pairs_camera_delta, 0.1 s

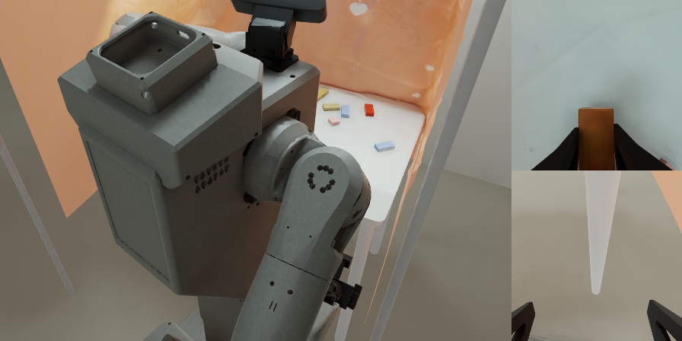R 241 322 1295, 40 0 92, 86 34 -38, 89. L 104 -175 1479, 23 97 12, -91 26 -31, 27. Base. Head 22 52. Camera 912, 0 -74 -67

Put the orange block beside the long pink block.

R: position x=+0 y=+0 z=+0 grip=-1 | L: position x=-5 y=-11 z=-15 rotation rx=+2.8 ry=+12.1 rz=+8.8 grip=-4 | base forward=+0 left=+0 turn_left=+0.0
